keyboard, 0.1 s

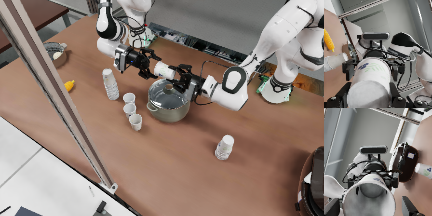R -17 716 777, 85 1 -53, -19 94 -29, 89. L 31 715 750, -86 0 52, 18 -94 29, 56. Camera 1090, 0 80 61, 100 1 0

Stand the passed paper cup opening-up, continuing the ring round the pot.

R> x40 L> x40
